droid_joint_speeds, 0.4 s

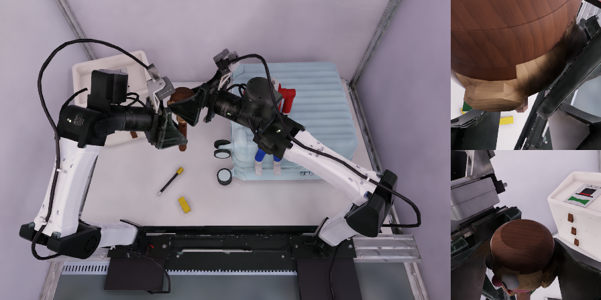R joints 52 86 88 6 -14 25, 246 104 478, 39 90 17, 87 -31 -37, 68. L joints -19 73 102 -71 42 15, 205 120 395, 29 -82 -49, -85 -45 25, 46. Camera -198 -24 971, 52 4 -85, 1 -100 -4

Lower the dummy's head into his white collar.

[-0.14, 0.01, 0.20, -0.13, -0.07, -0.03, 0.68, 0.40, 0.18, 0.43, -0.49, 0.31, 0.40, 0.00]
